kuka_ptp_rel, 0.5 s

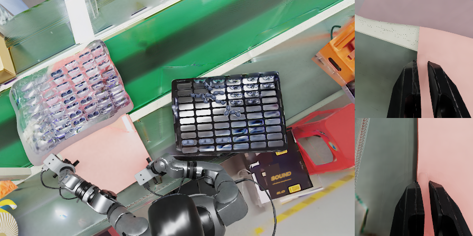R joints -38 -2 56 4 -15 38 49, 171 132 28, -9 67 -74, 97 24 10, 9. L joints -49 41 41 55 16 47 -17, 332 434 40, 54 33 -77, 50 -87 -2, 11. Camera 146 -50 1084, 20 -3 -98, -32 -95 -4

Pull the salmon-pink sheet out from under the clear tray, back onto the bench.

R: PTP_REL {A1 4.14, A2 -1.28, A3 3.02, A4 -6.25, A5 -1.85, A6 3.48, A7 -1.46}
R: GRIP(0.0)
L: PTP_REL {A1 8.13, A2 -2.95, A3 -0.08, A4 -18.97, A5 -0.04, A6 11.91, A7 -4.46}
L: GRIP(0.0)
